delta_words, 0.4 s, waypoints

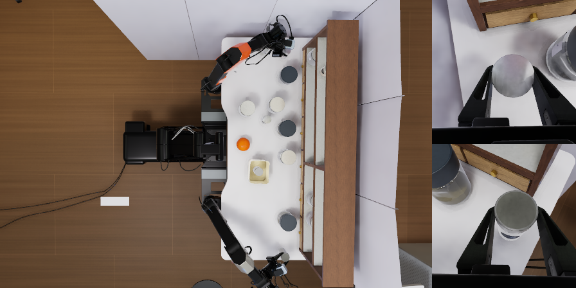R 361 1877 -627, 75 50 43, 49 0 -87, 43. L 373 1905 425, 69 71 -13, -18 -1 -98, 43. Camera 2001, 1 100 -3, 100 -1 0

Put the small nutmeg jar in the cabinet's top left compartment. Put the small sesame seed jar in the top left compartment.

R right 41 up 95 away 114 tipnear 1 tipright 1 close 14 L up 6 tipaway 0 close 14
